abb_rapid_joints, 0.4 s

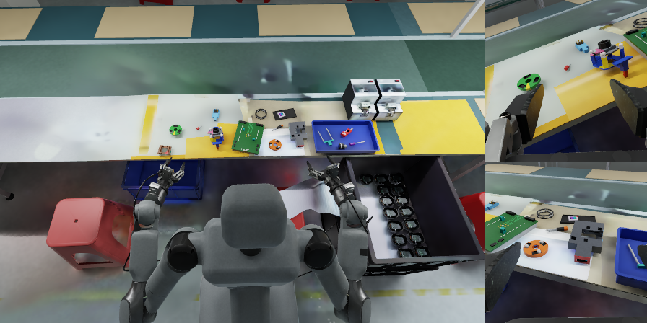R joints -99 62 74 133 41 -30 -27, 422 -329 189, 93 27 -23, 28 -96 1, 100. L joints 99 -56 -68 -135 -34 30 23, 433 319 172, 92 -25 -31, -31 -93 -18, 60. Camera -160 26 1257, 47 -1 -88, -2 -100 0
T_ROB_R: MoveAbsJ [-99.4,62.3,73.8,133.4,41.5,-30.2,-26.7], vmax, fine, tool0;
T_ROB_R: g_MoveTo 100.4;
T_ROB_L: MoveAbsJ [99.4,-56.0,-68.2,-134.9,-33.8,29.6,22.7], vmax, fine, tool0;
T_ROB_L: g_MoveTo 59.6;

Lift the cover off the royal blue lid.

T_ROB_L: MoveAbsJ [98.2,-41.8,-63.3,-134.0,-25.9,29.7,20.7], vmax, fine, tool0;
T_ROB_L: g_MoveTo 40.2;
